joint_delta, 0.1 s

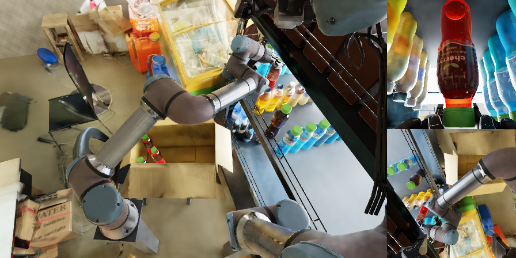R joints 103 -109 68 -77 -98 13, 334 -126 654, 50 -3 -86, 1 100 -2, 87. L joints 45 -26 37 -159 -111 16, 763 -390 234, 31 -82 -49, 94 33 3, 41. Camera -173 18 932, 57 1 -82, 6 -100 3

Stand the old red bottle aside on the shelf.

L510465569467491507460
